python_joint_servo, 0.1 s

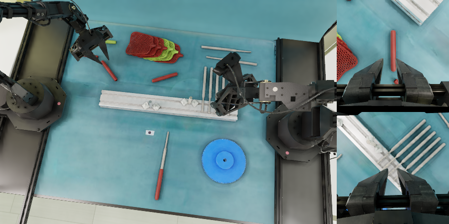R joints -2 -21 47 -19 44 51, 63 -174 135, 25 36 -90, 74 -67 -6, 18. L joints 64 4 43 -40 58 138, 186 249 57, -34 -43 -84, -68 73 -10, 20. Camera -239 -27 897, 29 2 -96, 11 -99 1
right.servo_j([-0.038, -0.361, 0.813, -0.335, 0.766, 0.891])
right.gripper.move(0.018)
left.servo_j([1.112, 0.065, 0.748, -0.692, 1.014, 2.416])
left.gripper.move(0.020)

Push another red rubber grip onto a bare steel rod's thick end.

right.servo_j([-0.098, -0.369, 0.830, -0.389, 0.816, 1.046])
left.gripper.move(0.019)
